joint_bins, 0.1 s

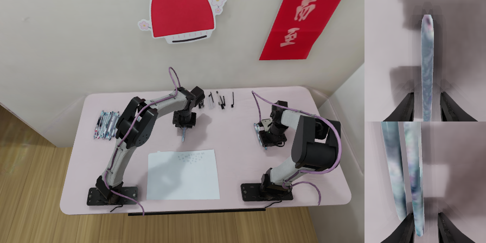R joints -13 91 41 -41 2 -19, 214 -366 14, -4 -3 -100, 11 -99 3, 22. L joints -43 132 100 -59 0 -36, 313 13 19, -1 1 -100, -12 -99 -1, 25. Camera -160 25 934, 48 0 -88, -2 -100 -1

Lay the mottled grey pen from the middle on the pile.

128 129 129 127 128 128 9 128 128 128 128 128 128 12
